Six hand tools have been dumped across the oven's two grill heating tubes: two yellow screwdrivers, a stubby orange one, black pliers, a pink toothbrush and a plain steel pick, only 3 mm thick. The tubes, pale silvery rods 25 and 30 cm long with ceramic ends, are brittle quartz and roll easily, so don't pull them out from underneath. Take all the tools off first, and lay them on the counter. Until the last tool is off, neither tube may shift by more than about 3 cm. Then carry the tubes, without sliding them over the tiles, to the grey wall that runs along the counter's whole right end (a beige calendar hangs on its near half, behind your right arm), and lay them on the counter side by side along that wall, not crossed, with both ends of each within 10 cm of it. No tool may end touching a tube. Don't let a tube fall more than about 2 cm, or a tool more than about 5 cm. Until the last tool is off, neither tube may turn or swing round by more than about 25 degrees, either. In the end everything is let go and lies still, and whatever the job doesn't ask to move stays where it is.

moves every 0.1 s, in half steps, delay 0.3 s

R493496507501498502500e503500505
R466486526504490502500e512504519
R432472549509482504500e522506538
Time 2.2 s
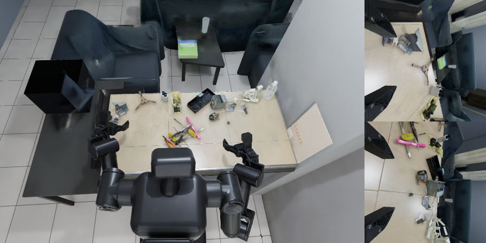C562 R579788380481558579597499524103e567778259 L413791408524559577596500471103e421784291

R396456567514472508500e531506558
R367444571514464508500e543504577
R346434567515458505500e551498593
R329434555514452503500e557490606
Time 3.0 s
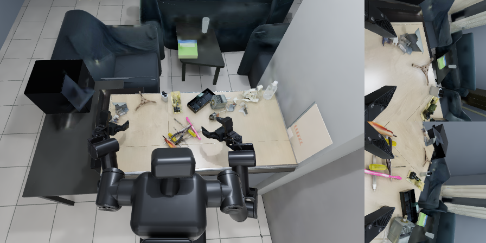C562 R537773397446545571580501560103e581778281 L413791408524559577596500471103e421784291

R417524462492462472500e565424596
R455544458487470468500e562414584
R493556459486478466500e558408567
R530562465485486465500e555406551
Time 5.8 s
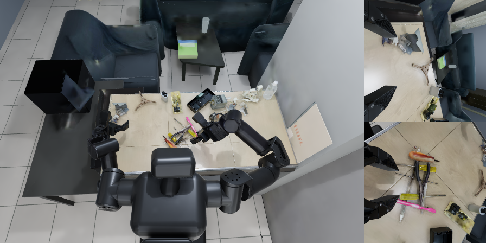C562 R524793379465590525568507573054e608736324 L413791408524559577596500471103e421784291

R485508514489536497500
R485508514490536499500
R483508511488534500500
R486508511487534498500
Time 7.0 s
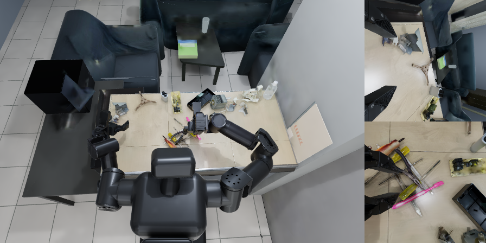C562 R518797388488597520599512500047e599736334 L413791408524559577596500471103e421784291

R481508507488534500500e479476530
R487502517492534498500
R484504517490536499500
R481506512487536498500
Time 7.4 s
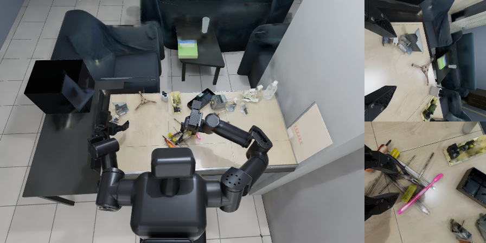C562 R514798390493599514596510474047e593737338 L413791408524559577596500471103e421784291

R482506509490532499500e470480528
R485504510493526500500e476470526
R491500512496522498500
R490502511496520498500
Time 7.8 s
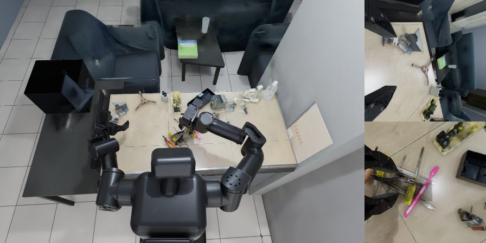C562 R512799393497600507586506450047e588736343 L413791408524559577596500471103e421784291

R490504506494518499500
R491504508493520500500e481472519
R492502505493518500500e482466521
R498494513501510497500
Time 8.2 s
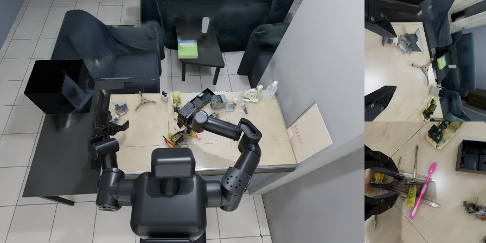C562 R510800395500600503576502435047e583732347 L413791408524559577596500471103e421784291

R497498507
hold
hold
hold
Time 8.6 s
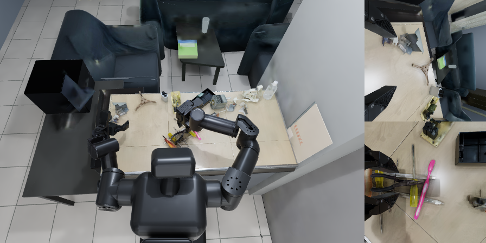C562 R509800395500600500570500429047e580730349 L413791408524559577596500471103e421784291

R504524507500502500490
R511548510500504500491
R511554503500502500493
R505546497
R502526496499500498487e498498501
R502512496497500499487e498490504
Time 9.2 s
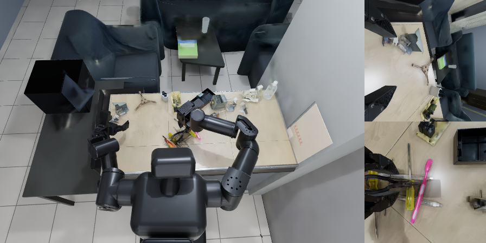C562 R510806397500600501569501428039e580731349 L413791408524559577596500471103e421784291

R498500501500500500485
R501500502500500500491
R500502500500500500474
R500502500500500500475
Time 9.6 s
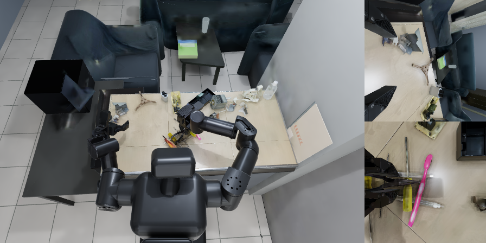C562 R510810396500600500569500428027e580732349 L413791408524559577596500471103e421784291

R500502500500500500475
hold
hold
R500488500
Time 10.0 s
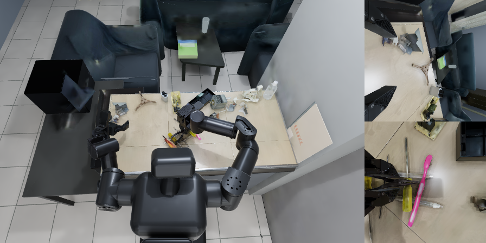C562 R510810397500600500569500428025e580731349 L413791408524559577596500471103e421784291

R500474500
R500452500
R500436504
R499454506
R499480506
R502496499
R502496499
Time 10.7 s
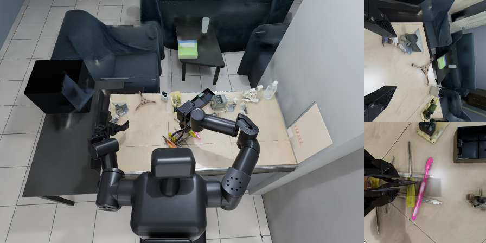C562 R510801397500600500569500428025e581728350 L413791408524559577596500471103e421784291

R500496500
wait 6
R474500493500494500490
R447500483500490500490
R430502478500486500490
R430504478498486501490
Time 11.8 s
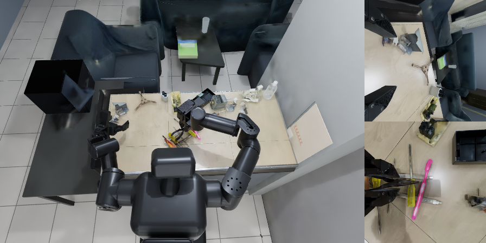C562 R510801397500600500569500428025e580728350 L413791408524559577596500471103e421784291

R431502480498486501490
R430502478498486501490
R430504478500486500490
R431504477500486500490
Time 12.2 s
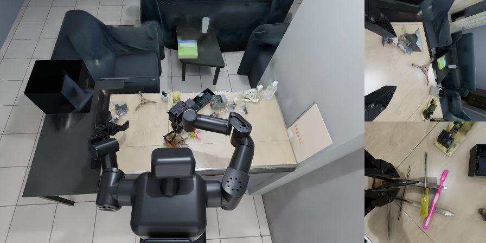C562 R497801393499600499575500434025e572728353 L413791408524559577596500471103e421784291

R431504477500486500490
R431502480498486501490e443494510
R431502480498486501490e440492506
R430502482500486500490
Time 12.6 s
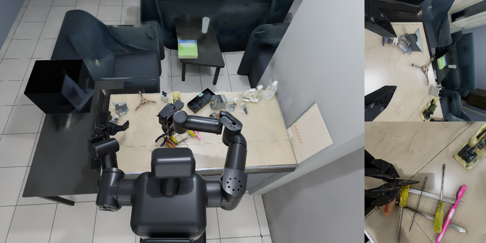C562 R481801388499600498582500442025e560729355 L413791408524559577596500471103e421784291

R430510478500486500490
R432514478500486500490
R459512488500492500490
R476528491500494500490
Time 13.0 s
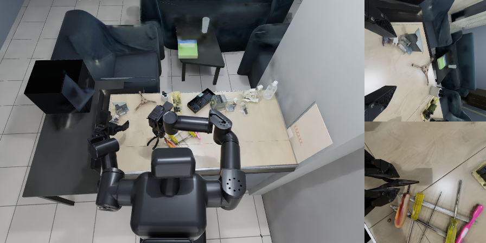C562 R469801384499600497586500449025e551728356 L413791408524559577596500471103e421784291

R481542493
R481544488498494501490
R488526491
R495524496e497534488
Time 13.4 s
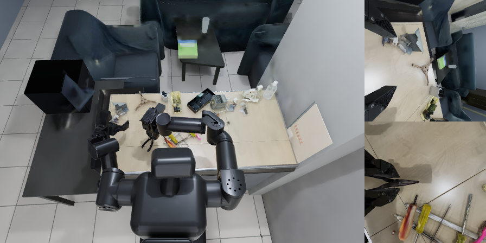C562 R461805382498600498589500454025e543730356 L413791408524559577596500471103e421784291

R495524496e498532489
R496528493
R497522495
R495518496
